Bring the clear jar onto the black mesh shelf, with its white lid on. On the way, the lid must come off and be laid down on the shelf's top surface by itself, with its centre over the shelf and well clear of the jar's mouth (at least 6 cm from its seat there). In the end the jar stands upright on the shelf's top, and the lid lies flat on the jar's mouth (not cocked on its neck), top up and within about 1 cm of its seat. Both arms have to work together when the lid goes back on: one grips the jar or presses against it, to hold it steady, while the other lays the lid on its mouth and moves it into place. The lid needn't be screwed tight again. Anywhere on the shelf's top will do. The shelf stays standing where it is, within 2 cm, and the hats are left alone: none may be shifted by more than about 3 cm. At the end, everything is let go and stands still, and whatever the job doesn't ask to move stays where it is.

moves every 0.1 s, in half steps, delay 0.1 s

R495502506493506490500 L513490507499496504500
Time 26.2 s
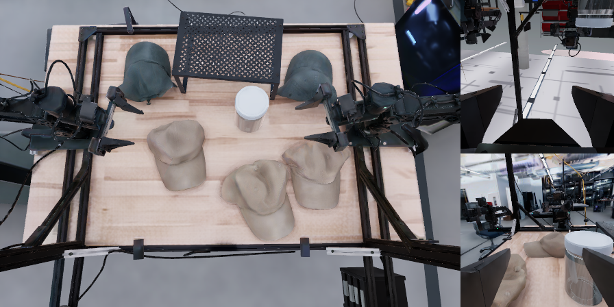C577 R546685312402502481481505598080 L441682310597498476524499597080

R493506513485512479500 L523480514500490506500
R489508520479520471500 L549468523499482511500
R488516523476526463500 L570468529498478515500
R486516523478530463500 L589474531498478513500
R487518525482534462500 L602488531500478513500
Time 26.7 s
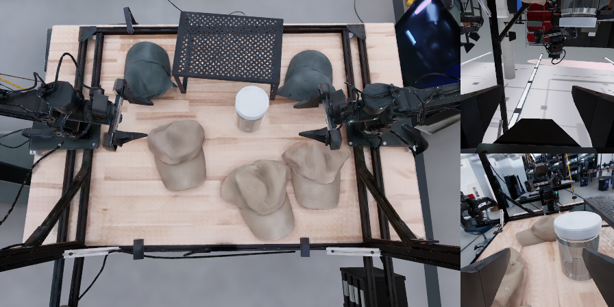C577 R544688316403523494499521598080 L451677314599507488512501599080

R485516526487538464500 L606510530500480515500
R484514524489540466500 L603520529500480513500
R482510522497544470500 L598536526500482513500
R481508519504548474500 L594546525501484510500
R476502510517548482500 L588556527500484508500
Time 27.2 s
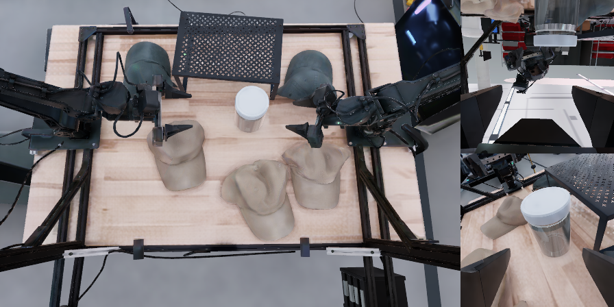C577 R540694322420554527543519588080 L479684322597522507493500600080

R471496503524546489500 L584564527500486508500
R465492488531540499500 L575570525500488508500
R459490475538536507500 L568572525500488508500
R465500469531524513500 L551558518501492504500
R475512472525512513500 L538542513501496502500
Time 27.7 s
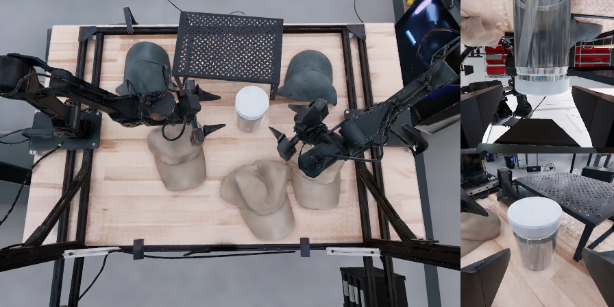C577 R532694319435544561568499573080 L496700327595528516484499599080

R487512485513504507500 L519520507
R494502494 L508506504
R497496499
R499496498
R497496499
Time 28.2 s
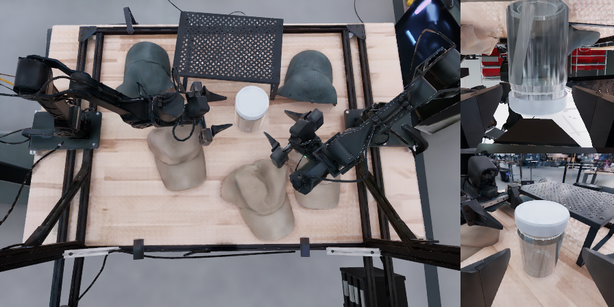C577 R530695317435536567571495571080 L499704329594529518482498598080

hold
hold
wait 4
R499502504 L518504503500498500500
R497502509 L536508501500496500500
R496504514 L537506505
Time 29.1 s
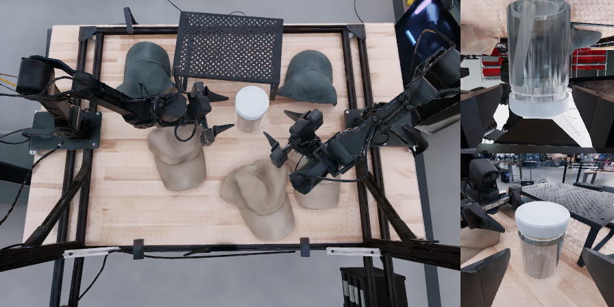C577 R530695317435536567571496571080 L502705329594529518482498598080

R494502514 L530504508
R495504516 L525502505
R495504516 L525500507
R496504514 L526500504
R495502512 L525500505
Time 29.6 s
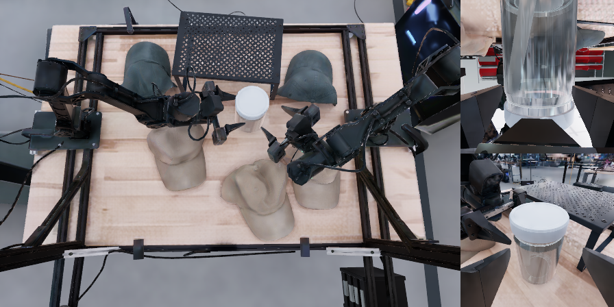C577 R528696321435536567571496571080 L509705330594529520480499598080

R497502505 L513500502
L504502501
hold
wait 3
R483500514
R465500528
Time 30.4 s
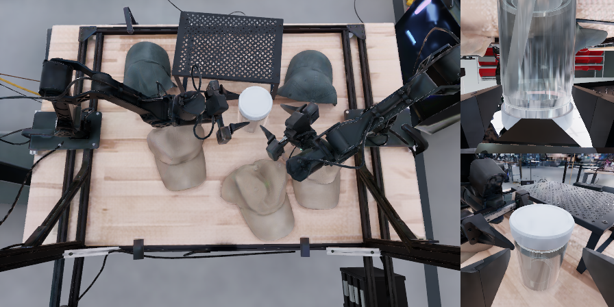C577 R527696323435536567571497570080 L511705331594529519480499598080

R465498528
R477500520
R490502509
R497500503
R500502500499500498487
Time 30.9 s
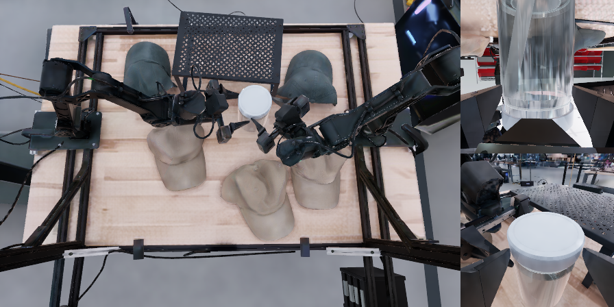C577 R522696327435536567571495571080 L511706332594529520479499598081

R499502498500500500487
R499502498500500500488
R500502500500500500489
R500502500500498500489
hold
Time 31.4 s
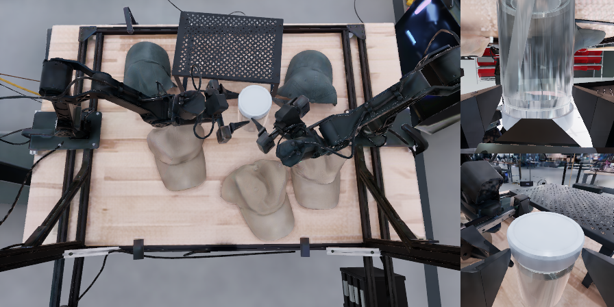C577 R522696327435536567571495570079 L511706332594529520479499598081

hold
hold
hold
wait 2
R499502498497500499514
hold
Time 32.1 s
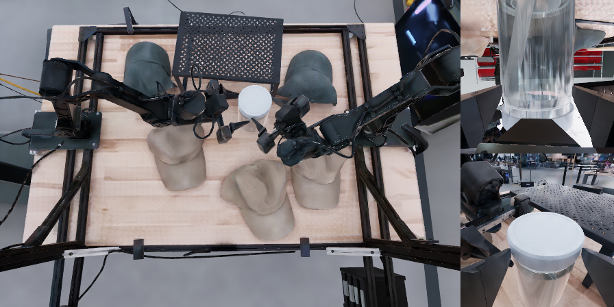C577 R522696327435536567571495571078 L511706332594529520479499598081

hold
hold
hold
hold
R503498495500506500500
R505498490500512500500
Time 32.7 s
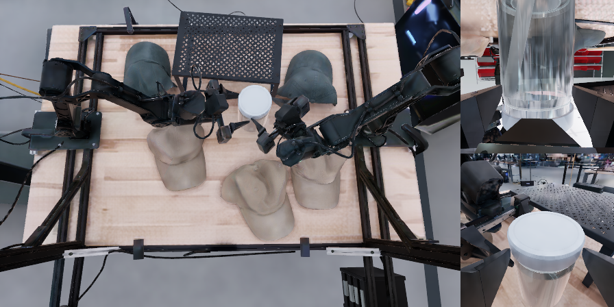C577 R522696327436537568571495570080 L511706332594529520479498598081

R499500490500526500500
R494498494501536502500
R491496497501532502500
R492498500501524502500
R492500507502512499500
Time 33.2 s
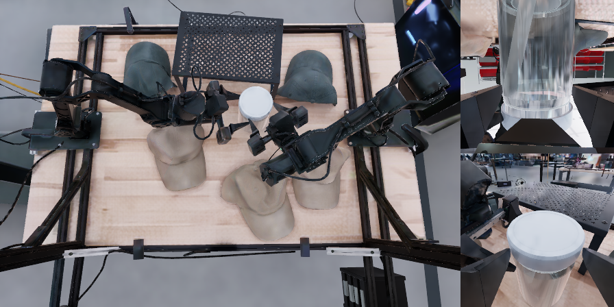C577 R520696325454537581586495551080 L511706331594529519480499598081

R493498513
R495498510
hold
R500498500498500501487
R500500500498500501487
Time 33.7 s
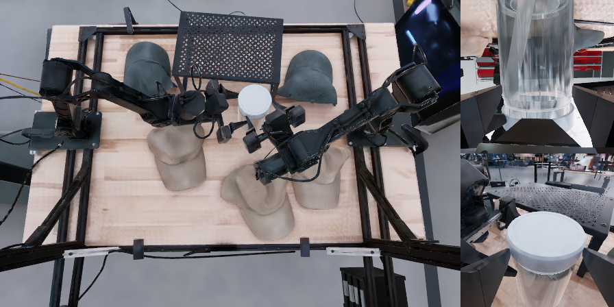C577 R520696327456536582587494550080 L511706332593529521479498598081

R499498498501500502488
R500498500501500502488
R500500500500500500488
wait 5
R499502498 L503500501
R500506500 L506500500
R500504500 L504498501500500500487
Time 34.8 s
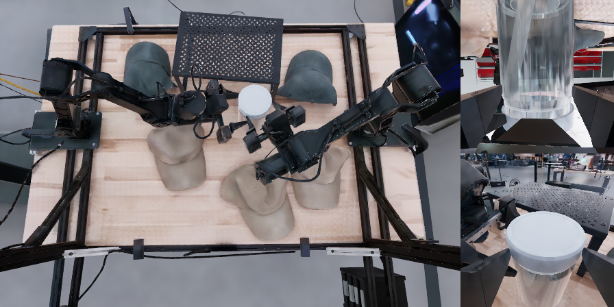C577 R520696327455536582587495550079 L511706332593529521479498598081

L503498501500500500487
L503500501500500500488
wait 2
R500502500498494501490
R500502500498488501490
R503502503500480500490
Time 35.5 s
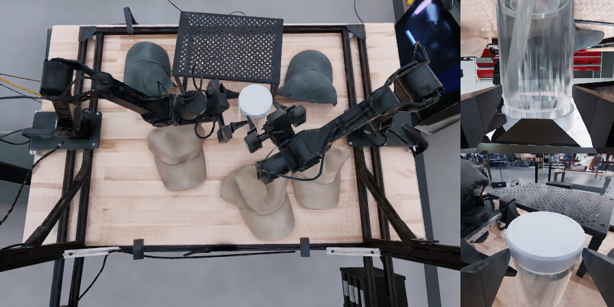C577 R520696328452535581585495552079 L512706332593529521478498598081

R503502501500476500490
R505502503500470500490
R505502503500468500490
R506504505499464498490
R503504503497460499490
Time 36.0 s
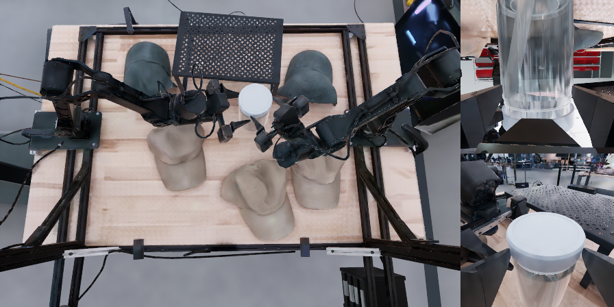C577 R522696329436535569572495569079 L512706332593529521478498598080

R506504505499458498490
R506504506499456498490
R504506505499454498490
R504506507499456498490
R500500500500500500490 L500500500
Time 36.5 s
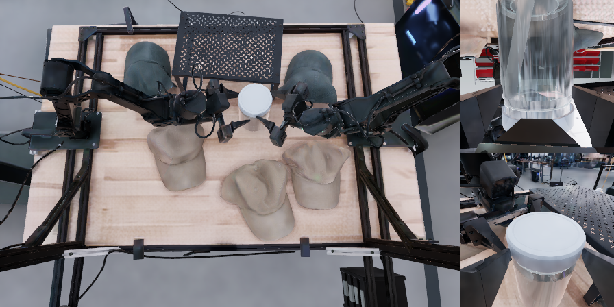C577 R523696331419537544547498588079 L512706333593529522478498597079

R500500500500500500490 L500500500
R492496480 L503488491499506496490
R495502491498492501490 L499496498499502498494
R492502481 L498486492499504496494
R495506485 L496494495499502498494
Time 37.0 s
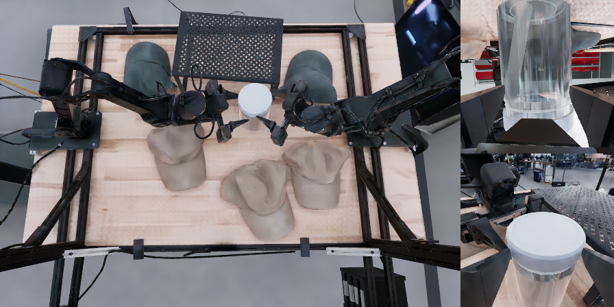C577 R523696330418536545547496588079 L511706332593530522478497598074

R496504489 L497496499499500498504
R498506492
R498506492 L501496502
R500506494
R500506494 L503496501
R500506494 L501496502500500500514
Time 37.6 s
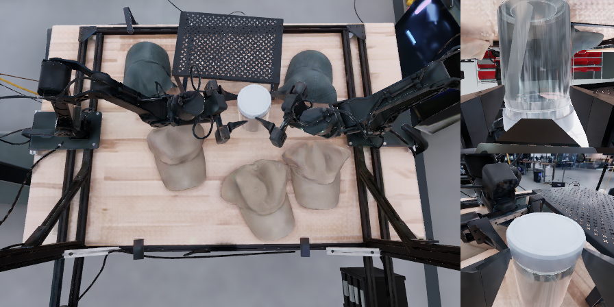C577 R522696329418536545547495588079 L510706332593530521479498598074

R500506494 L501496502500500500507
R498506494 L499496503499500498505
R501506497 L497496503
R501506497 L497500503
R501504497 L497500505
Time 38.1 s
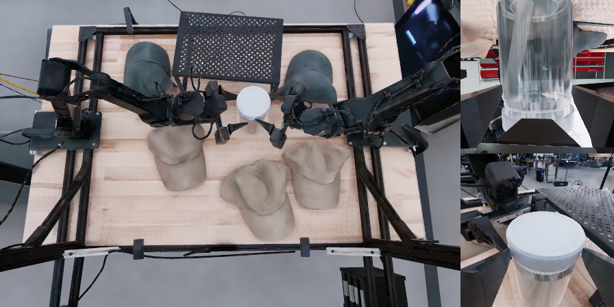C577 R522696328417537543545496589079 L510706331594530519481498598080

hold
hold
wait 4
R500502500 L502500499500500500491
L503500501500500500491
R501502502500496500490 L503500501500500500493
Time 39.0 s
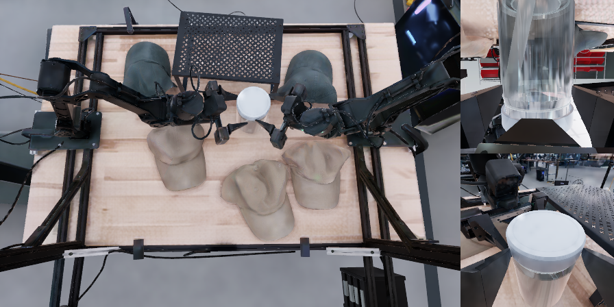C577 R522697328418537543545497589079 L510706331594530519481499598080

R501502502499492498490 L503500501500500500493
R501502502499486498490 L503498501500500500493
R501500502500484500490
R503502503500480500490
R501500504500478500490
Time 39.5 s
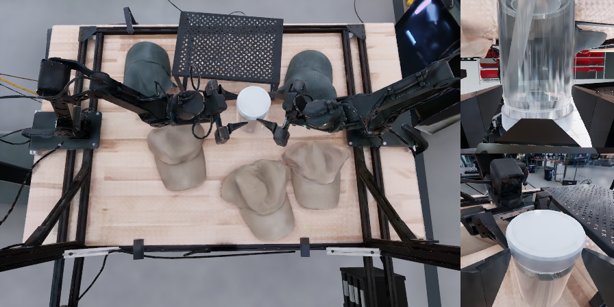C577 R522697329414538533535497594078 L510706331594530519481499598080

R501502504500476500490
R501504504500474500490
R501502504500474500490
R501502504500474500490
R501502502500474500490
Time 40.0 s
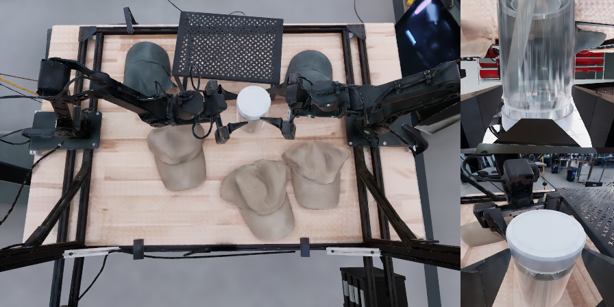C577 R523697330409538516517498599078 L510706331594530519480499598080

R501502502499474498490
R499500503500474500490
R499500504500474500490 L502498499
R499500504500474500490 L504498501
R499500503500472500490
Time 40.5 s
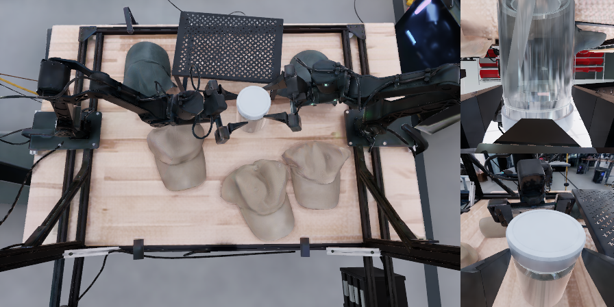C577 R523697332408538494493499600078 L510706331594530519480499598080

R499500503500474500490 L504498499
R497498503500474500490
R497498503500474500490 L504498499
R497498503500472500490 L504498501
R495498504498472501490 L504498501
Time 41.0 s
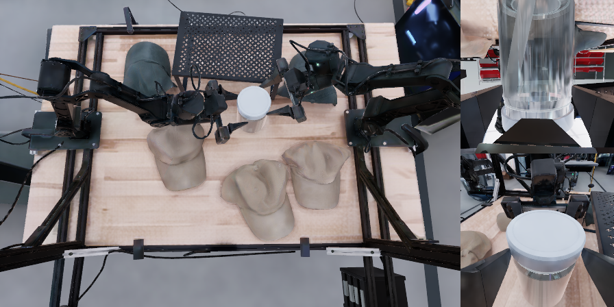C577 R523696333411538475473500596078 L510706331594530519481499598080

R495500504498470501490 L503496501
R495500504501470502490 L503496501
R495498504501472502490 L504496501
R495500504500472500490
R495500504499472498490 L503498501
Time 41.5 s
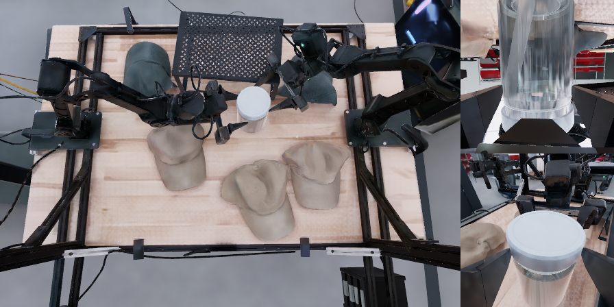C577 R523696334419536453450501587078 L510706331594530519481499598080

R495502504499472498490 L503498501
R493502504500474500490
R495502504500476500490
R495502504500478500490
R494502502502486499490 L501498502500498500514
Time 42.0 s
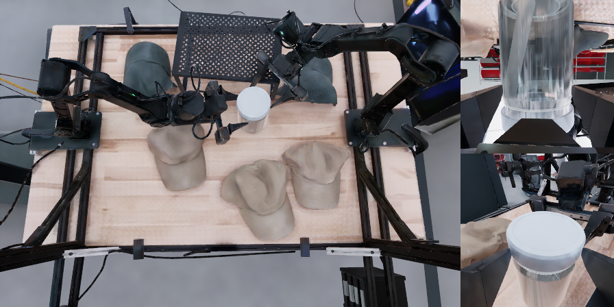C577 R522696335432535435432503573078 L511706330594530518481499598080

L498498501
R498498501 L494498500
R500494500 L489500499
R498496501 L489500499
R498494501 L493502498
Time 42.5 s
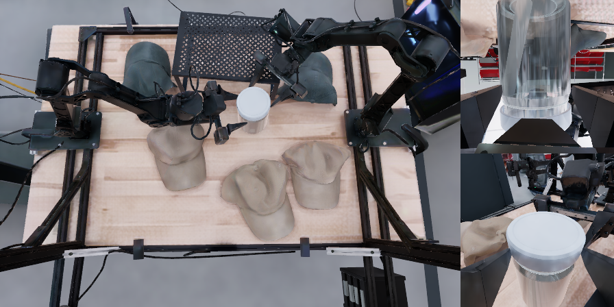C577 R522696335436536432429503570078 L509706331594529519480499598081

R499490503 L494502500
R499490503 L493502498
R499488503 L493502498
R499488503 L494502495
R499492503 L496502495
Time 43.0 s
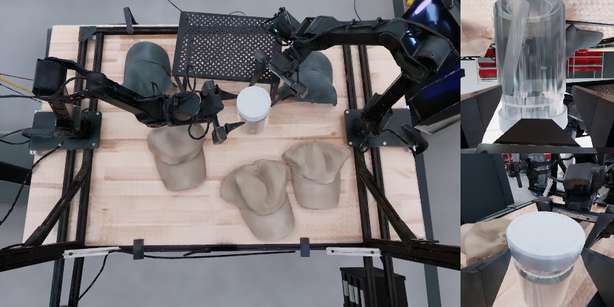C577 R522694334436536432429504570078 L508705331594529520480499598081

R497496503 L499502496
R497498503
R497498503
hold
hold
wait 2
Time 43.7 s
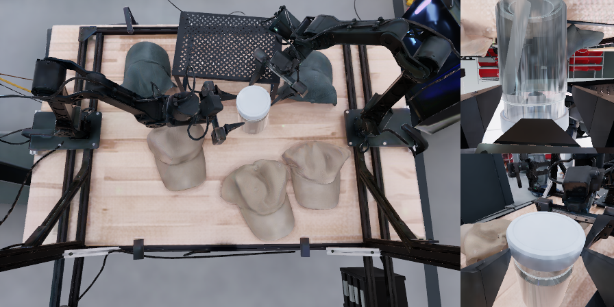C577 R522693335436536432429503570078 L508705330594529520480499598081

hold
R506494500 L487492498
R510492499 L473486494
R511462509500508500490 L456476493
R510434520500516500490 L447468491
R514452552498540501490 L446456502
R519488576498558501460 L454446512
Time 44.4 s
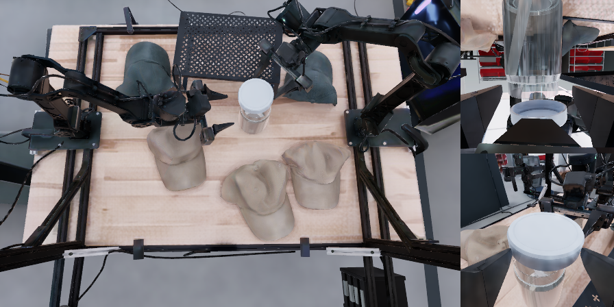C577 R524683339428536441437502578068 L497699329594529519480499598081

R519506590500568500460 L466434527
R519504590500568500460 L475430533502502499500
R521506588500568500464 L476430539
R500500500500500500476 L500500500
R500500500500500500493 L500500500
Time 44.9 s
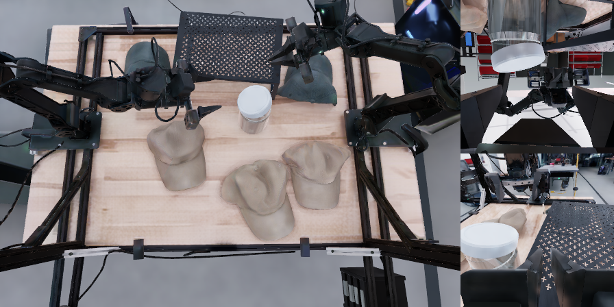C577 R527685358409537482481503598000 L492686335594529519481498598081

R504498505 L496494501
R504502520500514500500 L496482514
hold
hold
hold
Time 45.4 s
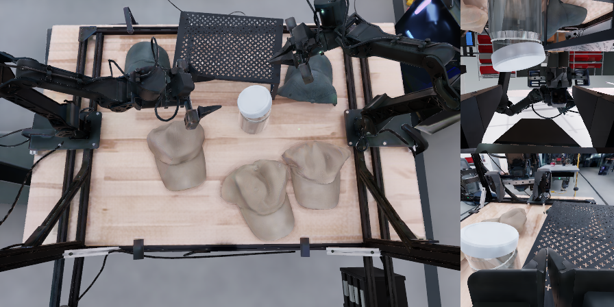C577 R527685357409537481480502598000 L492685335594529519481499598081

hold
R507494487499510496540
R509488476498520492540
R517480459498532486540
R521476447499542482540
R520474442498546480537
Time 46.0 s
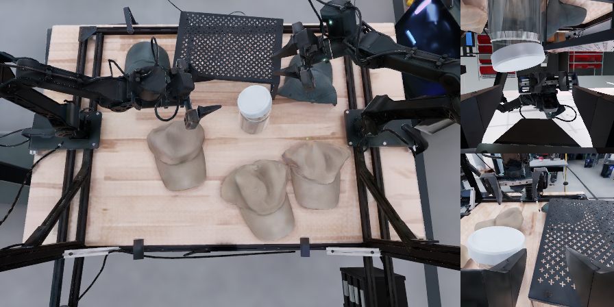C577 R530681349411545498499503600056 L491685335594529519481499598081

R518478442498548480523
R508486443499548482508
R501492441499546482500
R490504447500548479500
R482510447500548479500
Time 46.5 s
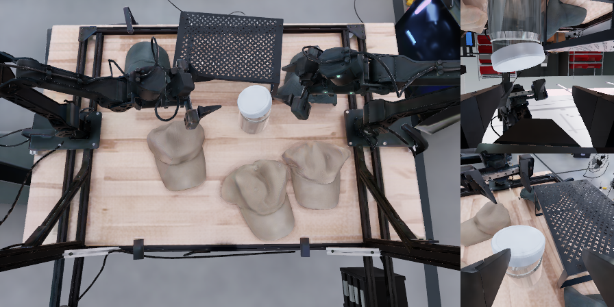C577 R531679336425559529535498594079 L491685335594529519481499598081

R473518446499548482500
R468522445499546484500
R472520458500536487500
R479516467499528490500
R488508483500514494500
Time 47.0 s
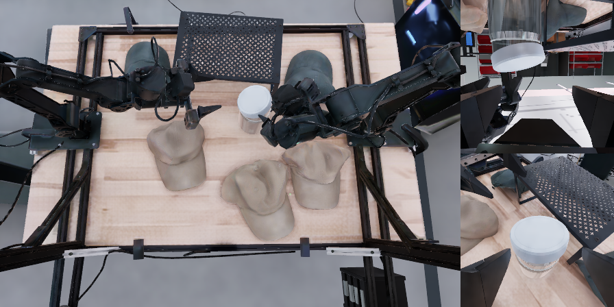C577 R524683324451569554567489574079 L491685335594529519481499598081

R496500495
hold
hold
hold
hold
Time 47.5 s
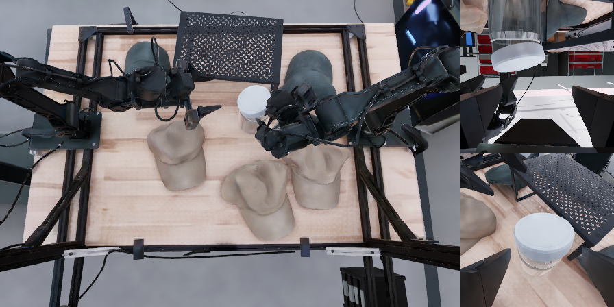C577 R524684323453569556568488572079 L491685335594529519481499598081

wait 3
R497514503499500504500
R496530508499500509500
R493538511499500509500
R491534511500500506500
R491520511
R491512511
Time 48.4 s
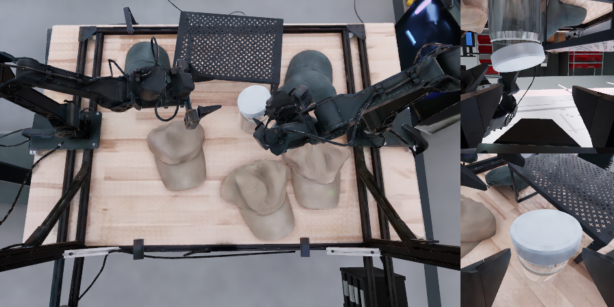C577 R522690325449566555569493572079 L491685335594529519481499598081

R491506511
R490508509
R494504506
R498504501
hold
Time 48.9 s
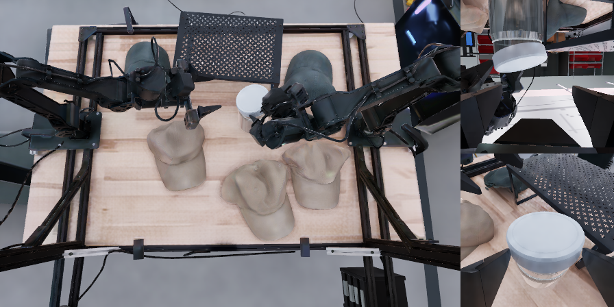C577 R520691327449566555569494572080 L491685335594529519481499598081

hold
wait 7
R500500500500500500487
R500500500500500500487
R500500500500500500489
R501500502500500500489
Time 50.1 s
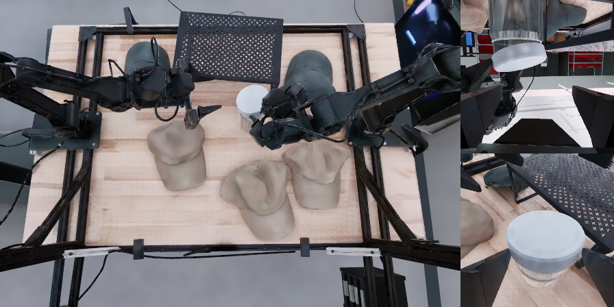C577 R520691327449566555569493572079 L491685335594529519481499598081

R500500500500500500489
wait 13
R500496500501498502490
R500492500501498504490
R499484503510498512490
R497478503515498521490
R497478505521496527490
R498480507522496531490
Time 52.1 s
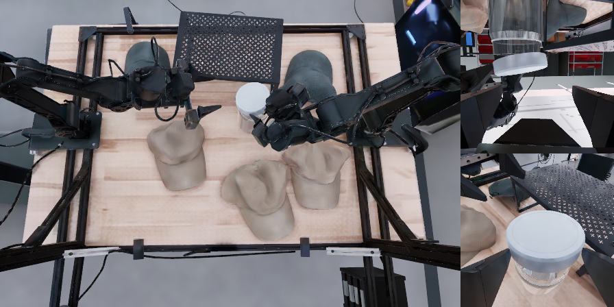C577 R520689328442557558568494573079 L491685335594529519481499598081

R499484509521496527490
R499486511517496522490
R500492506508498512490
R501494502
hold
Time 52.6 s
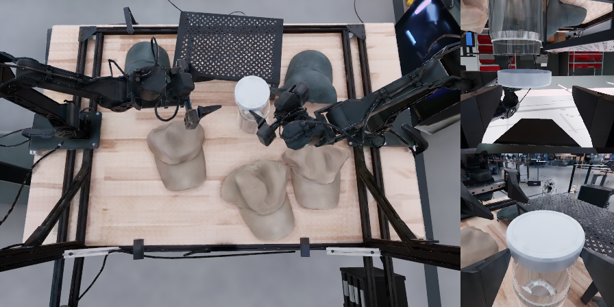C577 R519686329431537562566496575079 L491685335594529519481499598081

hold
hold
hold
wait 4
R506502527500496500490 L491482513
R516504558 L484460528
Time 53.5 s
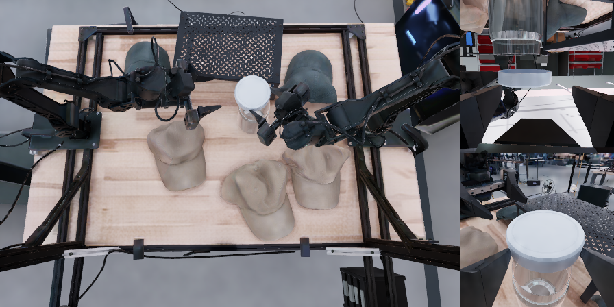C577 R520685331431537562566498575079 L491684336594529520480498598081

R524508591502492499490 L470444551
R529508606502488499490 L461440569
R530508616500488500490 L453450584
R529508615500488500490 L449464587
R532508616500488500490 L456478574
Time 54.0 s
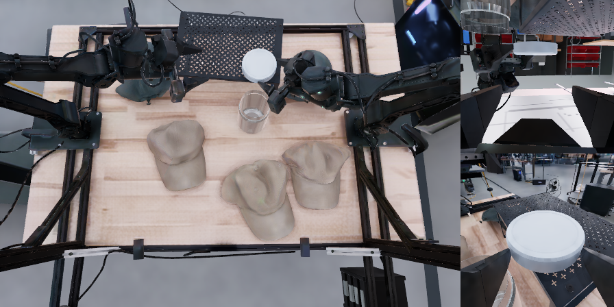C577 R526687354427538557561498579078 L482672352594529519480499598081

R532508616500488500490 L465486557
R528510613500488500490 L483492526
R528512611500488500490 L495496510
R519528574500490500490
R510546539
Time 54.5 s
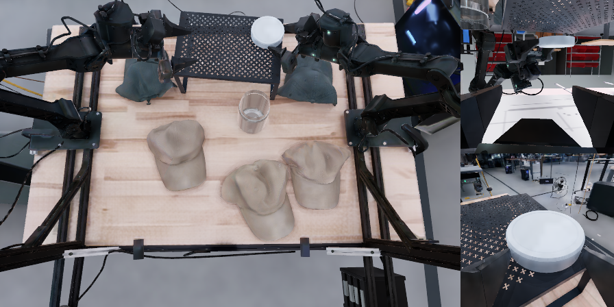C577 R534691383421539548552500586078 L477670361594529519481500598081

R504546511
R501534504
R499518498500500500514
R501512497
R501510497
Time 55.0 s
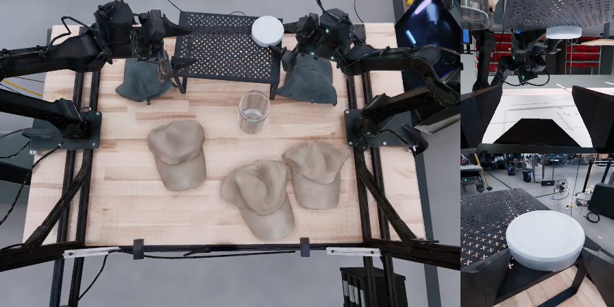C577 R534697385421537548552500585079 L477670361594529519481500598081

R501506497
R501506497
R499506498
R501506497
R501504497
hold
R500504500
R500504500
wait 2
R509502495
R515502489
R523482478
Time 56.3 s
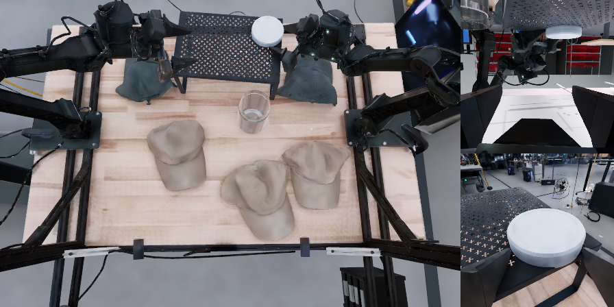C577 R535697384421537548552501585079 L477670361594529519481500598081

R525462473
R507428462501496496500
R488408454500494492500
R466442429495486476500
R454488412491480463500
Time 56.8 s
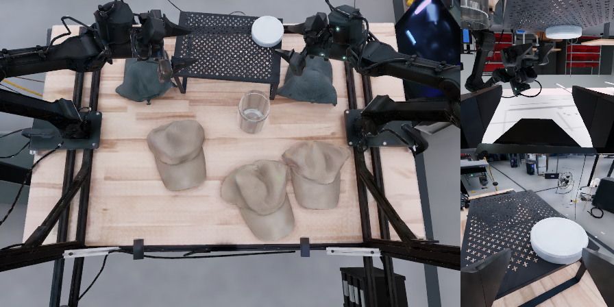C577 R535685373423547542548499588079 L477670361594529519481500598081

R447510403490476455500
R448512407490478455500
R448512407489478457500
R448512407489478457500
R456508424492482467500
